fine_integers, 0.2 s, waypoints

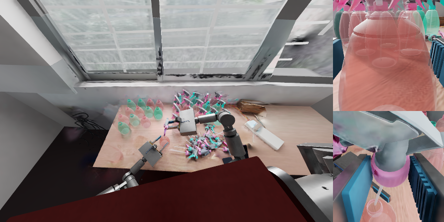R 341 -79 252, 24 88 -42, 96 -27 1, 30. L 315 -40 93, 57 -82 1, -82 -57 -1, 67. Base. Head -11 51. Camera 60 -15 754, 61 -12 -78, -20 -98 0
34149,-7875,25164,-17529,-13396,-11311,2978,31450,-3961,9332,16296,-8606,16563,6704,0,0,0,-1992,8984

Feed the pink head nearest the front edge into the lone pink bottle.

34138,-7658,25047,-17476,-13423,-11348,2304,31442,-3961,9339,16311,-8610,16566,5997,-9,-10,-3,-1968,8972
